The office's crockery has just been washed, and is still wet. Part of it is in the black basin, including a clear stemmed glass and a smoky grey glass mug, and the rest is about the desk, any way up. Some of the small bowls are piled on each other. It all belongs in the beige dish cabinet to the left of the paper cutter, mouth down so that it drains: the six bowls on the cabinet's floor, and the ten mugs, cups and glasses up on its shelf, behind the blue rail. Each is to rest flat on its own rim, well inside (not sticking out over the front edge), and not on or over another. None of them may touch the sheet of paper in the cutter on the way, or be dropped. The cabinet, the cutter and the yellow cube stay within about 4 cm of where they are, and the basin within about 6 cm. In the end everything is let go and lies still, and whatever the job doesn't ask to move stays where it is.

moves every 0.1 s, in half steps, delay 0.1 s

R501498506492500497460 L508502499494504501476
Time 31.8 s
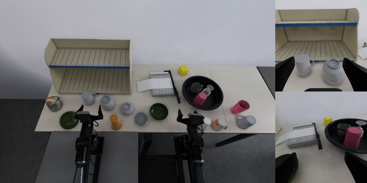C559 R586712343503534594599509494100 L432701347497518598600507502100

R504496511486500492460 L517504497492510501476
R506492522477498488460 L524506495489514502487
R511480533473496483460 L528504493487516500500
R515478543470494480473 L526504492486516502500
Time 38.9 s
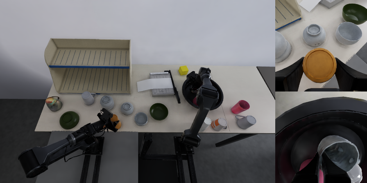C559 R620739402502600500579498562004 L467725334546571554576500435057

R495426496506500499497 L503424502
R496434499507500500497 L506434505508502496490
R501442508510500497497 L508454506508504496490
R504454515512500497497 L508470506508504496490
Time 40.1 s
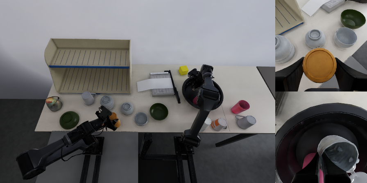C559 R619730401502600502579497562004 L467716334545571554576501435057

hold
hold
hold
hold
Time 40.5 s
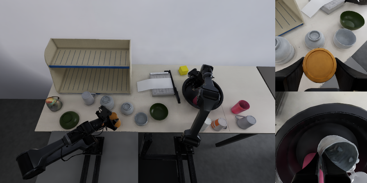C559 R619730401502600502579497562004 L467715334546570554576501435057

hold
R484492498504502501497 L500486513499496502490
R469482495509502502497 L501470526500492503490
R456474495515504503498 L505450541499488504490
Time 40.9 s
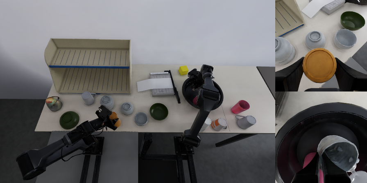C559 R619729400502600502579497561004 L467714335546570556577501436057

R451470499519504501498 L504444548498484506490
R450470500520504503498 L502442551497484508490
R451472499520504503497 L500444554497484508490
R452474497520504503498 L496446556496484509490
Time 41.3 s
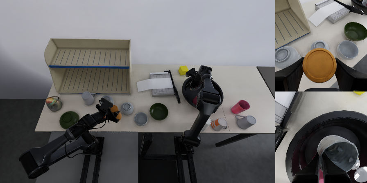C559 R611724398501599510580493560004 L469703343541569560581503442057

R454476496520506503498 L497448555494484508490
R454478496520506503498 L497448555494484505490
R452480497520504503498 L497448555494484505490
R452480497520504503498 L496450556495486506490
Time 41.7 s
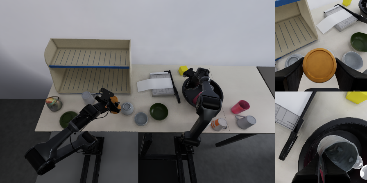C559 R603720396500598520582489557004 L469692353533570563586505449057

R452482497522504504498 L497450558494488505490
R452484497521504505498 L496450556494488505490
R451484499521504505498 L496450556495488504490
R450486500521502505498 L496454556495490504490
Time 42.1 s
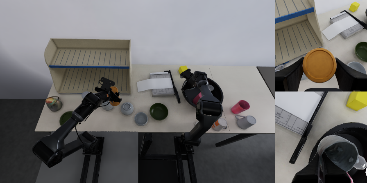C559 R596717393498596529583485554004 L469682364527571565589506456057

R448486499522502507498 L496452559496490502490
R448488499522502507498 L495454561496492502490
R450488500521502508498 L494456562496492502490
R449488502521502508498 L492458564496492502490
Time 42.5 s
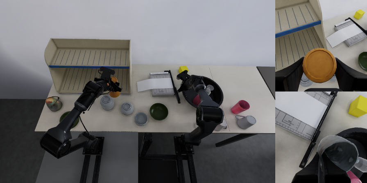C559 R587715391495593537584483552004 L468672375523571567592507461057

R449488502521502508498 L491460566494492501490
R450488500521502508498 L491462566496492499490
R450488500523500509498 L491462566498494499490
R448488499523500509498 L497468568500496497490
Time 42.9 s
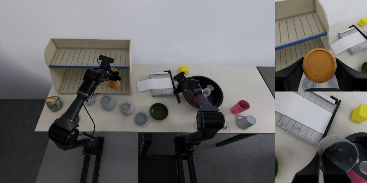C559 R579714389492589545585482550004 L467664386521570568594506465057

R447488501523500509498 L503470570500496497490
R448486499524500511498 L511478573501496496490
R450486500524500511498 L514482575502496497490
R451484499523500512498 L515486578502498497490
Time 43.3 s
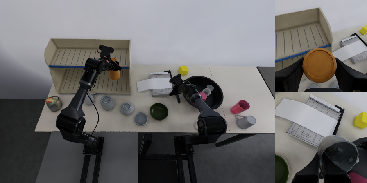C559 R571713387487583554585482549004 L468657399520567571595506468057

R448484499523498512498 L515490581502498497490
R450482498525498513498 L515494581504498495490
R450482498525498513498 L515498581504496495490
R448482496525498516498 L517502582505496494490
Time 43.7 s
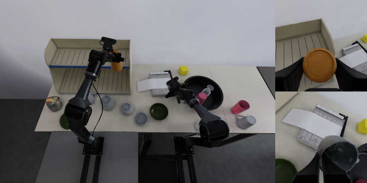C559 R563712384482577561586482548004 L470655413521564574595505469057

R448480496525496516498 L517502582505496494490
R449480495527494515498 L515508583505496494490
R449478495525494516498 L514510582506496492490
R449478495526494519498 L513516577506496492490
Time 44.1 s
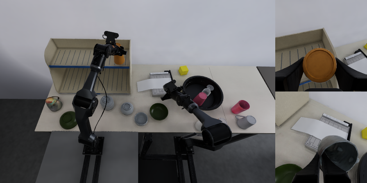C559 R555711382474569568586484549004 L473655427521560577596504471057

R450476493526494519498 L513520574506496492490
R450476493526494519498 L510518567506498492490
R450474493526492519498 L509518562506498492490
R449472492526492519498 L508518550508498493490
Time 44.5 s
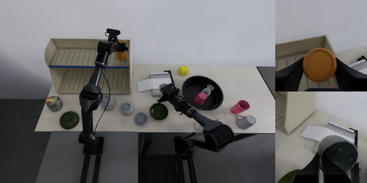C559 R548710379467560573586487550004 L474658438521557579596503472057

R447472491527490520498 L508518543506498495490
R448472489527488520498 L505518536505498494490
R450472488526490522498 L505518531504498495490
R451472486523488519498 L503522522
